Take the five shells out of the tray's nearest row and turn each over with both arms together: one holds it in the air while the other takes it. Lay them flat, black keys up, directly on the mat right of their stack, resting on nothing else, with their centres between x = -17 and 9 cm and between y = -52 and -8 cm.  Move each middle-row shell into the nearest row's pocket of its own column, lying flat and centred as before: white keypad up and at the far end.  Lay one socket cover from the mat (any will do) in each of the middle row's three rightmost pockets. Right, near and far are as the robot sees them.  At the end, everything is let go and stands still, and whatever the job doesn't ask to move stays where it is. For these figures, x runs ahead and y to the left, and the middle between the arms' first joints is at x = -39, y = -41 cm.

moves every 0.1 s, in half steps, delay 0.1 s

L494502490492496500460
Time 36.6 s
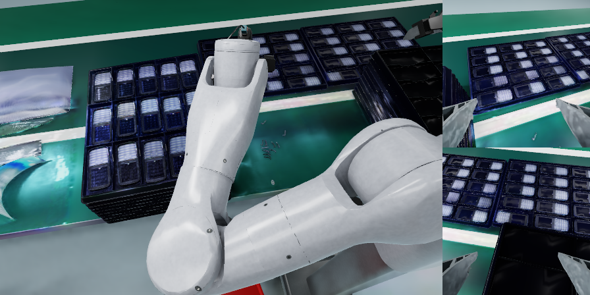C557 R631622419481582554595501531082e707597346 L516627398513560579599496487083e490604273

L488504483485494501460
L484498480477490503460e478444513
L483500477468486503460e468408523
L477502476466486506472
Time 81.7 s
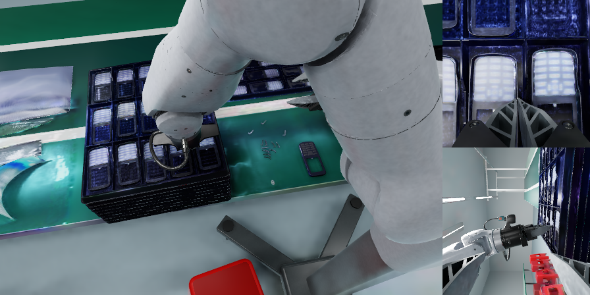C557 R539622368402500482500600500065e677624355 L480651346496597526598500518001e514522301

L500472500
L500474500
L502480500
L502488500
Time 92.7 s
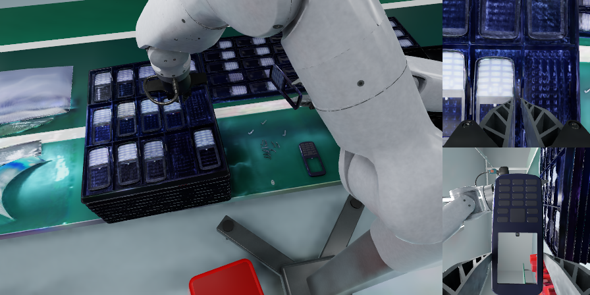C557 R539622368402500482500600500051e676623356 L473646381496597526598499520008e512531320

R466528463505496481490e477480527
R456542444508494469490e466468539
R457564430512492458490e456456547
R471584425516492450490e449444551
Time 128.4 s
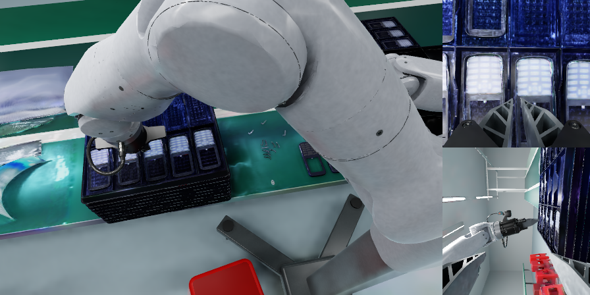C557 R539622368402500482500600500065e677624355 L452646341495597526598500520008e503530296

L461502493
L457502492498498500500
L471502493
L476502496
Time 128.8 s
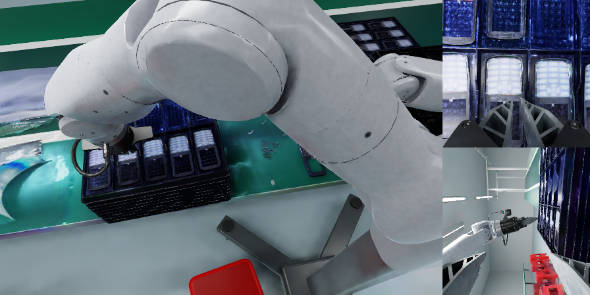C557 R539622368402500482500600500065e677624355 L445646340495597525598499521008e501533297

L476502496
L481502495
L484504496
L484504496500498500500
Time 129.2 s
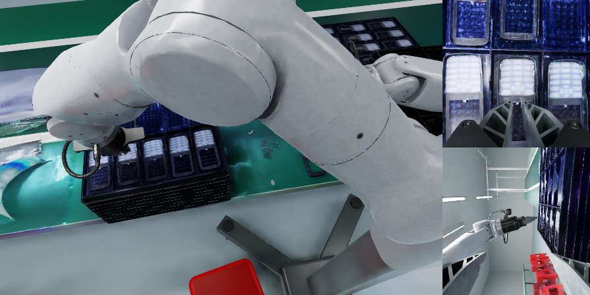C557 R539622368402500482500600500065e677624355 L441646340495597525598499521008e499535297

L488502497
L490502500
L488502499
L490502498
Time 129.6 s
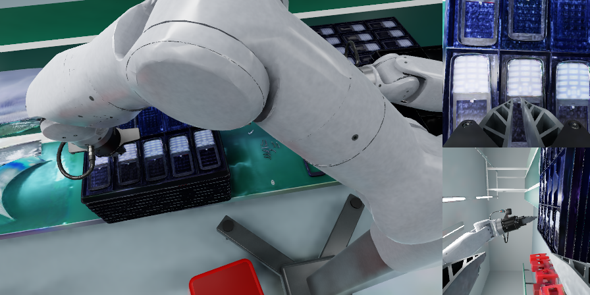C557 R539622368402500482500600500065e677624355 L439646339495597526597499522008e498537297

L488502497
L488502497
L490502498
L494502499
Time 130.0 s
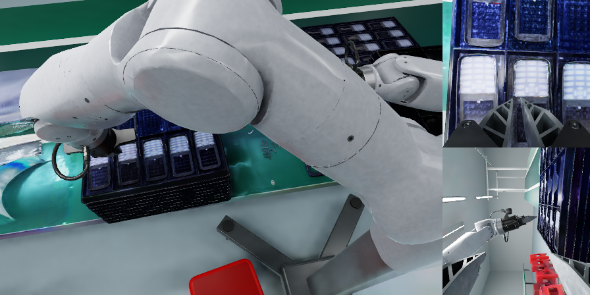C557 R539622368402500482500600500065e677624355 L437646339495597526597499522008e497538297

hold
hold
hold
L500510498
L500516498
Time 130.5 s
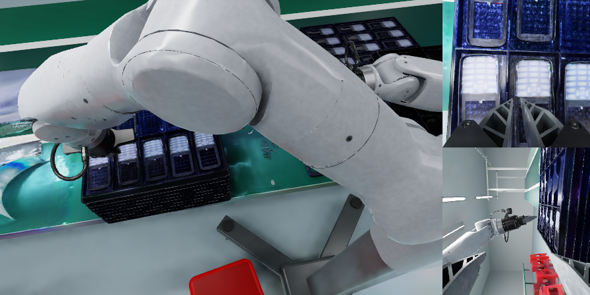C557 R539622368402500482500600500065e677624355 L437647339495597525597499522008e497539297

L498520500
L498522500500502502500
L498520500
L502516500
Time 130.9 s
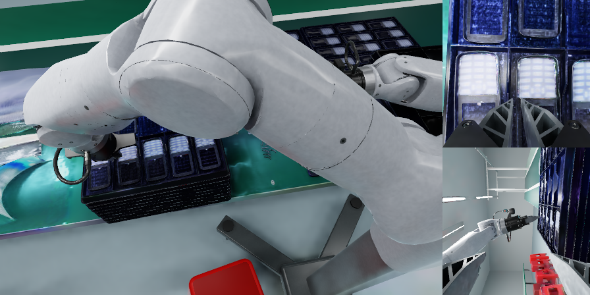C557 R539622368402500482500600500065e677624355 L436650339494597525598500522008e496540297

L502512500
L502510500
L500506500500500500492
L500502500500500500492
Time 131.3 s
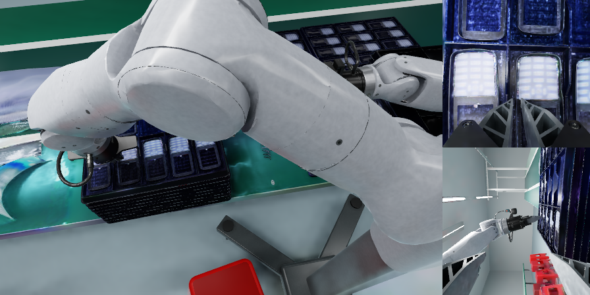C557 R539622368402500482500600500065e677624355 L437652339495597525598500522002e495541298

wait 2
L500496500
L500492500
L500480500
L500472500
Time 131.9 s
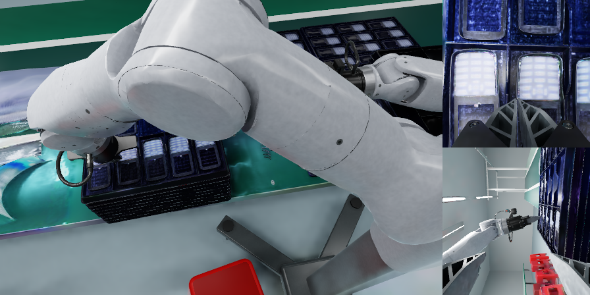C557 R539622368402500482500600500065e677624355 L436651339495597525598500522001e496541298

L500474500
L502480500
L502488500
L502496500
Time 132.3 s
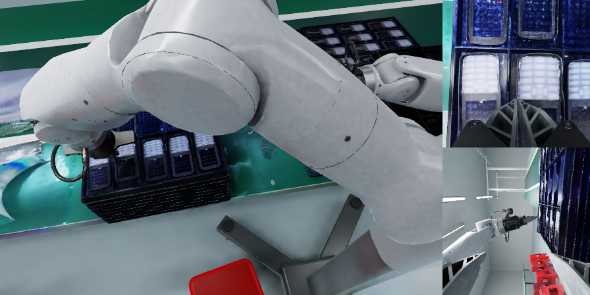C557 R539622368402500482500600500065e677624355 L436647339494597525598500522001e497539297

hold
hold
L513494505
L526490510
L545484517502502492499
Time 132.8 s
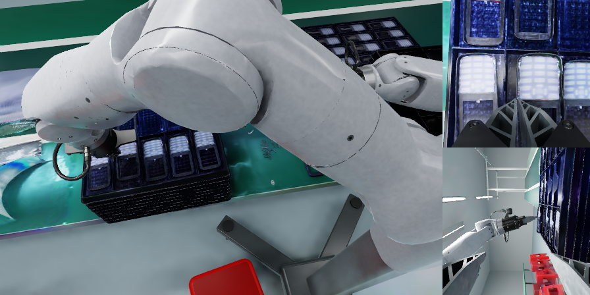C557 R539622368402500482500600500065e677624355 L438647339494597525598500522001e498537297

L561480521506504485499
L566480524508504475499
L569480523510506467499
L564480526512506466499
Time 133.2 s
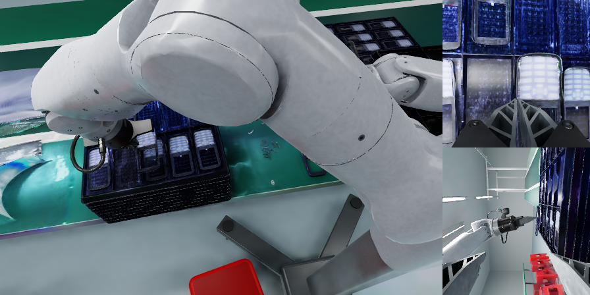C557 R539622368402500482500600500065e677624355 L451643343510595529597484519001e500535296

L562482523510506465499
L562484523508504465499
L560486523508502465499
L562488523509502463499
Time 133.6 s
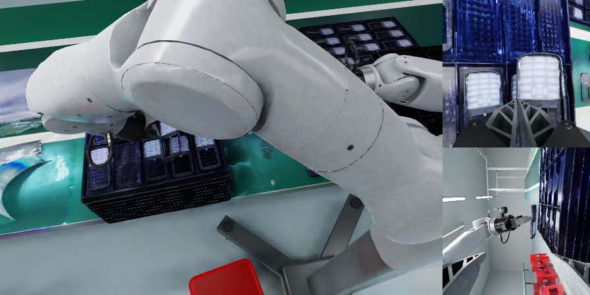C557 R539622368402500482500600500065e677624355 L465639348535587535590458513001e497538295

L564488524507500463499
L564490524507498463499
L566490524509498463500
L567492522507496463499
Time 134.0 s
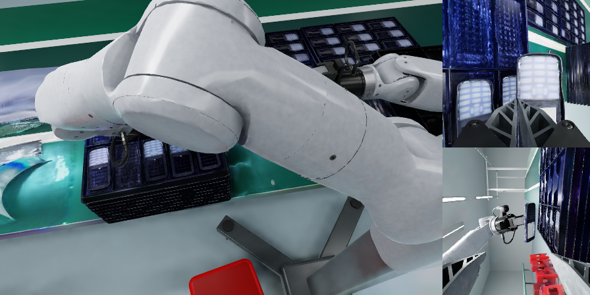C557 R539622368402500482500600500065e677624355 L479636353557572540575435510001e494543295

L569492523507496463499
L569492523507494463499
L571492523507492461500e481538469
L571492521507490461499e480542462
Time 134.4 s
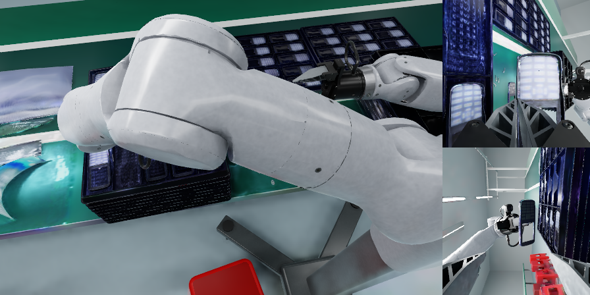C557 R539622368402500482500600500065e677624355 L495634358574549546551415510001e490550292

L570488525511488462499
L567488522509488463500
L567492520509488463500
L567492520511488464500
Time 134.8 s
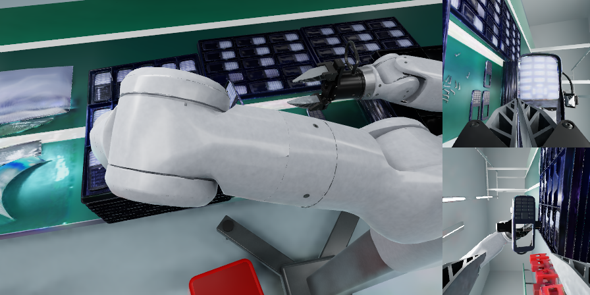C557 R539622368402500482500600500065e677624355 L508631364579524556525403506001e487558287

L567492520511486464499
L567492520508488469499e491542477
L570492519506492475499e493538480
L542490514506496485499
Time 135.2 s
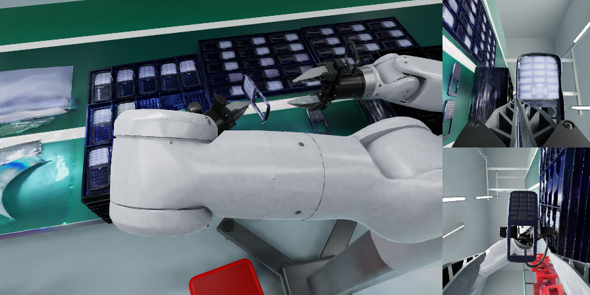C557 R539622368402500482500600500065e677624355 L520630367577506564505400502001e485564284

L535494510503498495499
L537494515
L531492509
L524494510
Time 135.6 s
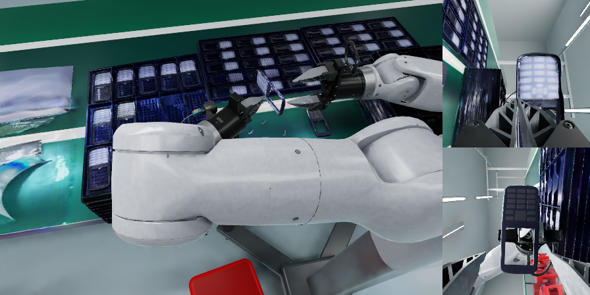C557 R539622368402500482500600500065e677624355 L527629370576501565501400501001e485567283

L526498510
L519496507
L515496506
L517498508
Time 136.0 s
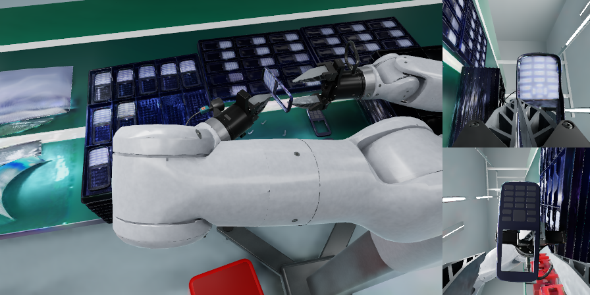C557 R539622368402500482500600500065e677624355 L531629372576501565501400500001e485567283

L513496507
L509496506
L511498505
L511498505
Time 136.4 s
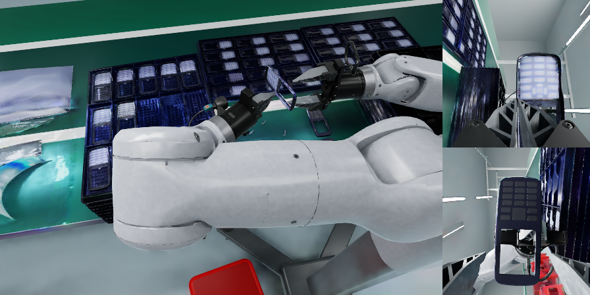C557 R539622368402500482500600500065e677624355 L533629373576501565501400500001e485568283

L511498505
L513498507
L511498507
L505496503
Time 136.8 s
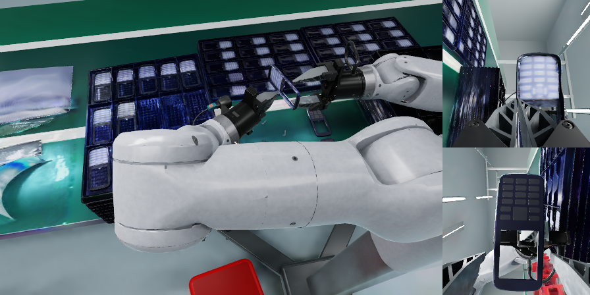C557 R539622368402500482500600500065e677624355 L536629374576501565501400501001e485569283

L504498501
hold
hold
hold
R500500500500500500470
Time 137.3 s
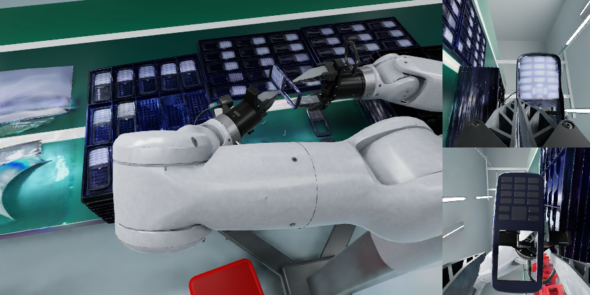C557 R539622368402500482500600500065e677624355 L536629374576501565501400500001e485569282

R500500500500500500471
R500500500500500500483
R500500500500500500486
R500500500500500500486
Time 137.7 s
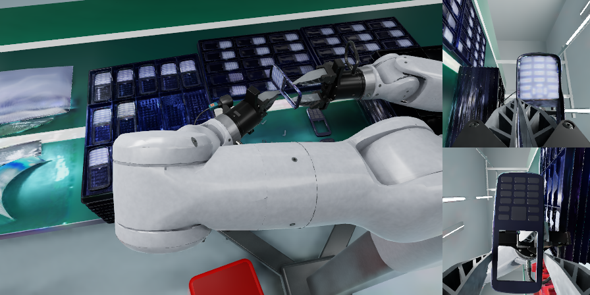C557 R539622368402500482500600500051e677624355 L536629374576501565501400500001e485569282

R498500500500500500486
L498498500500500498514
L498498500500500498508
L489502502
L479504501
L458506502499498504500
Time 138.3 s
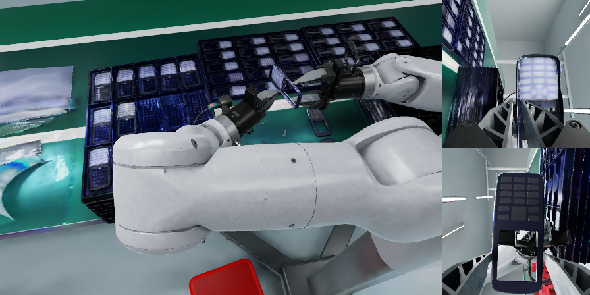C557 R539622368402500482500600500051e677624355 L535629374576500565500400500008e485569283

L444508503498498508500
L434510502493494521500
L429512503489490530500
L430512502485490536500
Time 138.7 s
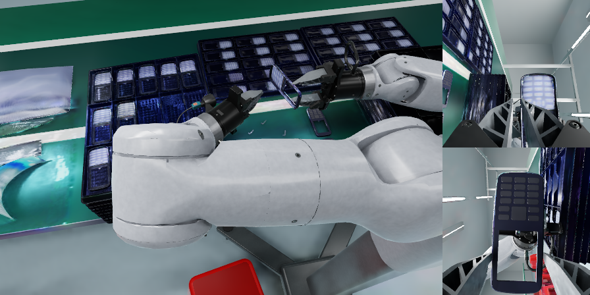C557 R539622368402500482500600500051e677624355 L524630375573509567509400503008e486565283

L430510502485490536500
L432508500483492535500
L432510500481492535500
L430508502481494537500
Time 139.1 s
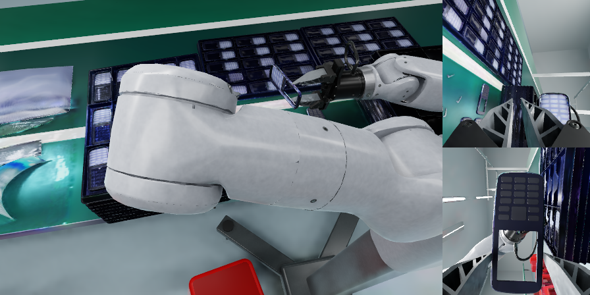C557 R539622368402500482500600500051e677624355 L510633375563534569533407516008e489551286

L430508502481496537500
L429506503483500535500
L430508502481502535500
L430508502479502534500
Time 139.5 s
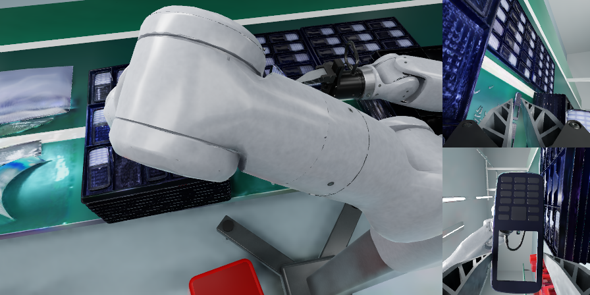C557 R539622368402500482500600500051e677624355 L494635376548561563557424530008e494542290

L432508502479504534500
L432510502481508535500
L432508502481510535500
L432508500481512535500
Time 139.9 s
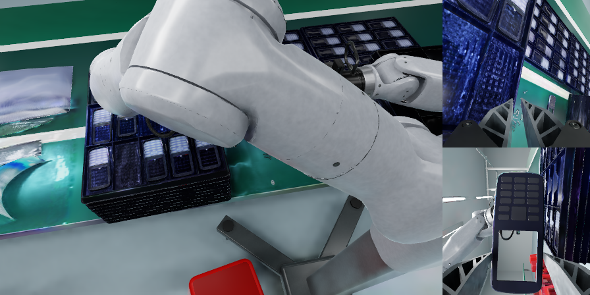C557 R539622368402500482500600500051e677624355 L480637376533579551575445537008e497538296

L434508501482514533500
L436508503482514533500
L436508503484516533500
L438508501484518533500
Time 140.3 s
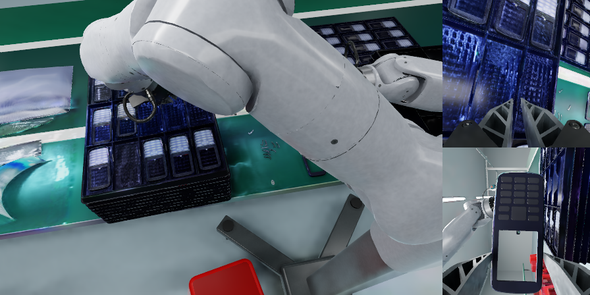C557 R539622368402500482500600500051e677624355 L469639376520590539588466534008e499538303

L438508501484518531500
L436510503486518532500
L436510503489518530500
L442512502493512521500
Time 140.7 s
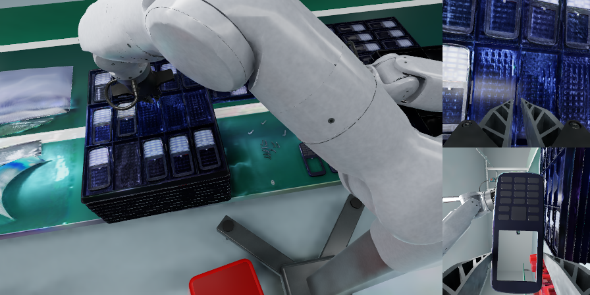C557 R539622368402500482500600500051e677624355 L454641376500596527597493522008e500539311

L452510503495506513500
L469508499497502505500
L477508501
L473510500
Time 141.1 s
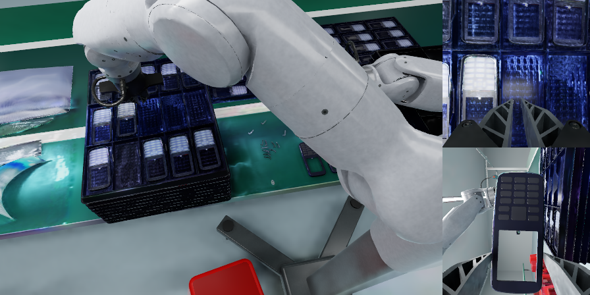C557 R539622368402500482500600500051e677624355 L447643377496597526598499520008e500542315

L480508499
L484508498
L485508501
L488506499
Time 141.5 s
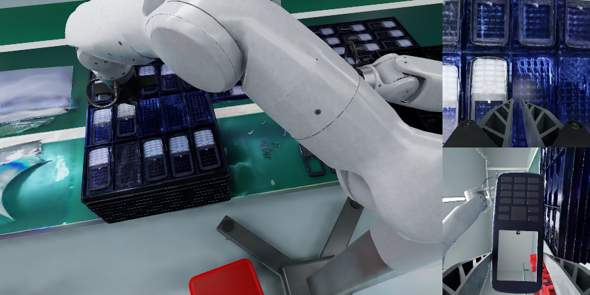C557 R539622368402500482500600500051e677624355 L443644377496597526598499520008e498545316

L490506500
L490506500
L490508498
L492510498
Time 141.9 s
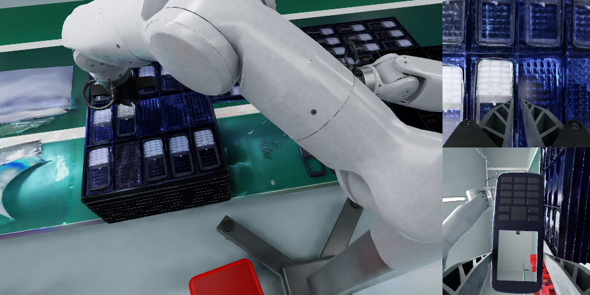C557 R539622368402500482500600500051e677624355 L442645377496597526598499520008e498547317

L494510501
L494508499
L496504499
hold
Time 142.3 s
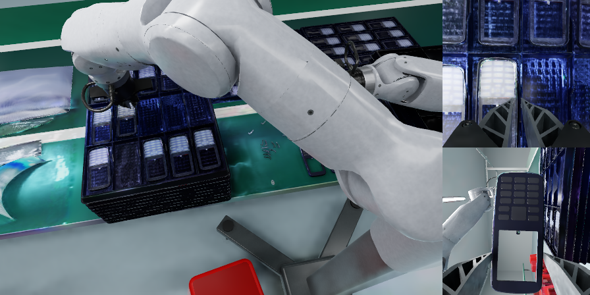C557 R539622368402500482500600500051e677624355 L441647377496597526598499520008e497548318

hold
hold
R497506495501500496490e499498504
R490520483503498488490e495488511
R480538464510496478490e490476524
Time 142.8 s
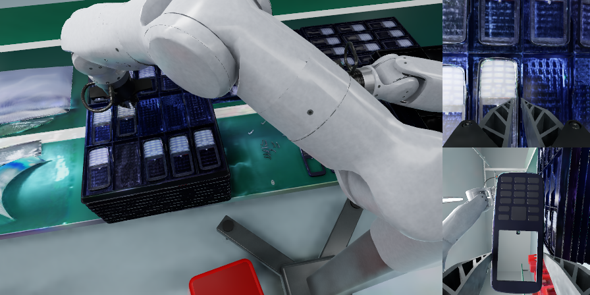C557 R539624368402503482503600501051e677623356 L441647377496597526598499520008e497549318

R479562450515494464490e485464536
R488584439517494455490e481452543
R508604442523496446490e480442547
R539620450526498436490e479432546
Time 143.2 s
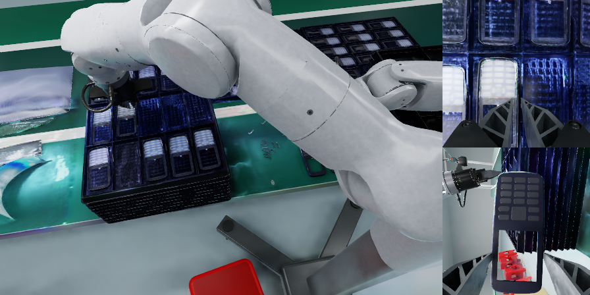C557 R536640358407534482532594511051e674615362 L441647377496597525598499520008e497549318

R574628466527500430490e479422544
R608628487529504429490e480416540
R639618511532508427490e481412535
R666598528532512427490e485414527
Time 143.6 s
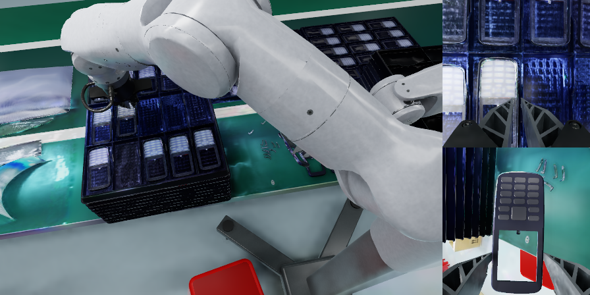C557 R559672353443582499579556524051e670599371 L441647377496597525598499520008e497549318

R677572541531514431490e487418520
R671546543527514441490e490424514
R650522542522516450490e492436508
R617506534517512463490e495452505
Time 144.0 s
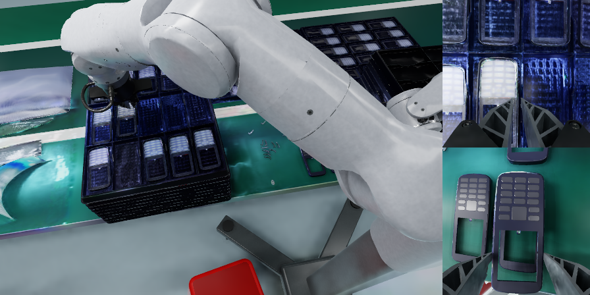C557 R595684362486597521598510519051e667585375 L441647377496597525598499520008e497549318

R569500521509506480490e498470501
R527498509504502491490e498486501
R505498503
hold
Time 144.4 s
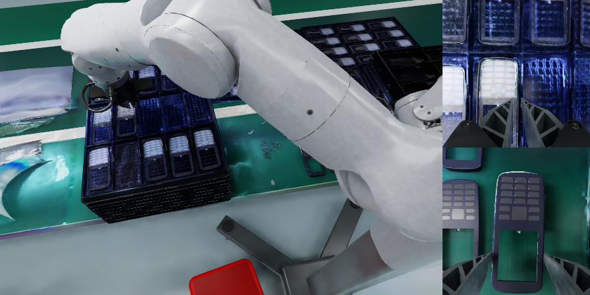C557 R603684364496597525599500516051e667580375 L441647377496597525598499520008e497549318

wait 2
L492502498
L483502496
L477500494
L472500495
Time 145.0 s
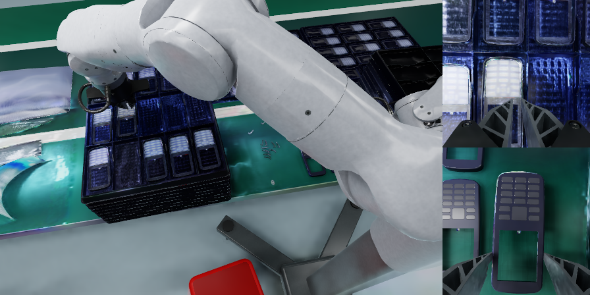C557 R603684364496597525599500517051e667580375 L438647376496597525598499520008e496551318

L472502495
L471504493500500502500
R498506500 L473506493
R498514500 L472508495
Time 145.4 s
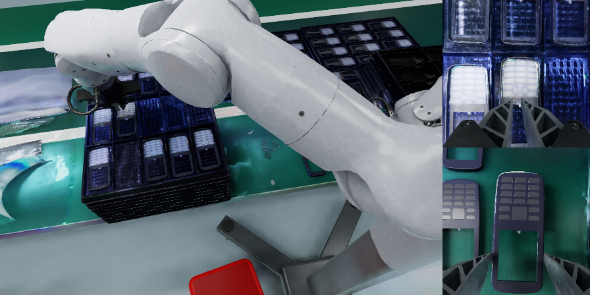C557 R603684365496597526599500517051e667580375 L433647375496597525598499520008e495555319

R500520498 L479514495
R502522499 L484520496
R500520498 L492520498
R500516498500502502490 L498518500
